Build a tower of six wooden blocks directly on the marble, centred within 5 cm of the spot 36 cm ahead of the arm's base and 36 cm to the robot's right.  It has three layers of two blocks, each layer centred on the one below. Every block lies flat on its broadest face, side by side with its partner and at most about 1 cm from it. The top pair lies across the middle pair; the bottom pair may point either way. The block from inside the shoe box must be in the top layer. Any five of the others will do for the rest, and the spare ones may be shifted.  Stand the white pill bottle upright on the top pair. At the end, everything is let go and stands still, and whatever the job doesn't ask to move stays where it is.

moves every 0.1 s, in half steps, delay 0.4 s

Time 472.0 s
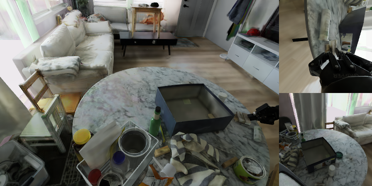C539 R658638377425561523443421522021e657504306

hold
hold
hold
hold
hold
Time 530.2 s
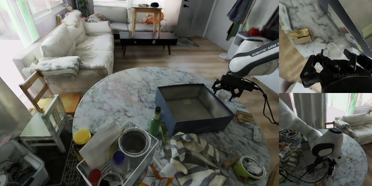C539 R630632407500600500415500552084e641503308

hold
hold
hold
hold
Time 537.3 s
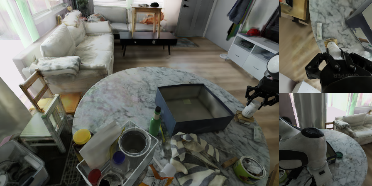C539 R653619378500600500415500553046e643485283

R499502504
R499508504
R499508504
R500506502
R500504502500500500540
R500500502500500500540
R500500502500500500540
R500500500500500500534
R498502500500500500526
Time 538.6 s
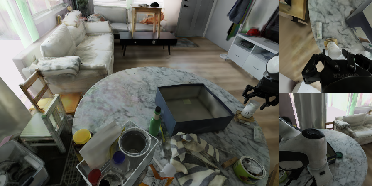C539 R653620379500600500415500553080e643486283

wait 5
R500490500
R500480500
R500454500
R501430496
R500398492
R499376485
R498370483
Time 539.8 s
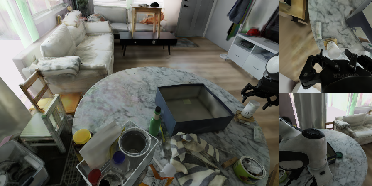C539 R653619379500600500415500553089e643486283

R498376481
R498404479
R498430479
R500460482493498503500
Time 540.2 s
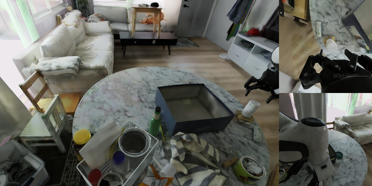C539 R653606381500600502415500553089e641483277

R499480484493498503500
R501490486493498503500
R501492486
R503492486
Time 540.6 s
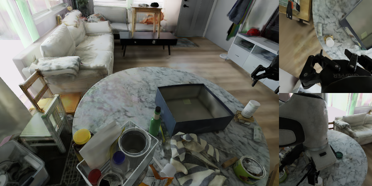C539 R653594381501600502415500553089e640481271

R503492488
R502492490
R501492494
R499494496
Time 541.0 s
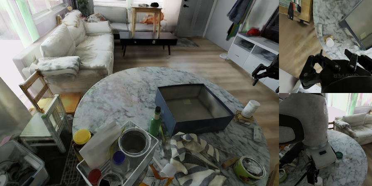C539 R652593380500600501415500553089e640481270

R497496497
R497498497
R497500497
hold
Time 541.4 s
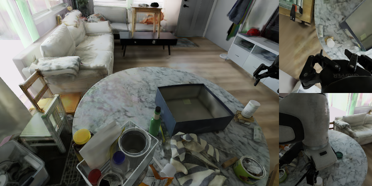C539 R653593379499600499415500553089e640481270

hold
hold
hold
hold
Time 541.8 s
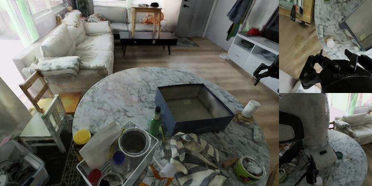C539 R653592379499600499415500552089e640481270

hold
hold
hold
hold
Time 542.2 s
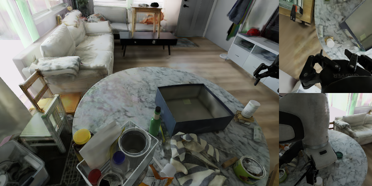C539 R653592379499600499415500552089e640481270

hold
hold
hold
hold
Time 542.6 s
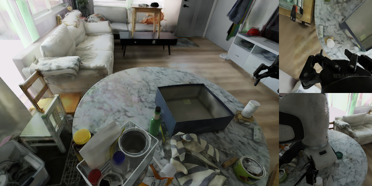C539 R653593379499600499415500552089e640481270

hold
hold
hold
hold
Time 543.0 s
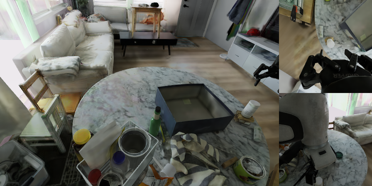C539 R653592378499600499415500552089e640481269

done
